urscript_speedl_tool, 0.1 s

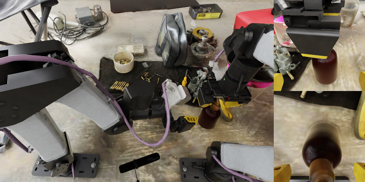R 255 420 263, -1 100 -1, 100 1 -1, 71. L 159 412 249, 97 16 18, 18 -1 -98, 87. Camera 533, -1 80 60, 100 1 0

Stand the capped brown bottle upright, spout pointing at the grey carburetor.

speedl(in_tool([-0.003, 0.000, -0.057, -0.01, 0.08, 0.00]), a=5) # right
rq_move(60) # right
speedl(in_tool([0.000, 0.000, 0.000, 0.00, 0.00, 0.00]), a=5) # left
rq_move(23) # left
